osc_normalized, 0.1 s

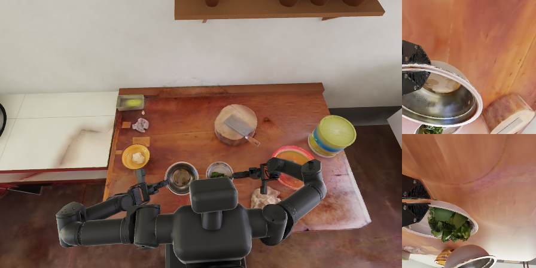R 346 -191 75, 10 82 -57, 2 57 82, 7. L 310 218 123, 49 -57 -66, -12 -80 59, 11. Camera -106 47 1472, 47 -3 -88, -4 -100 1

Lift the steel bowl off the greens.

[0.001, -0.004, -0.026, 0.000, 0.000, 0.000, 1.00, -0.010, -0.009, -0.050, -0.026, 0.110, -0.005, 1.00]
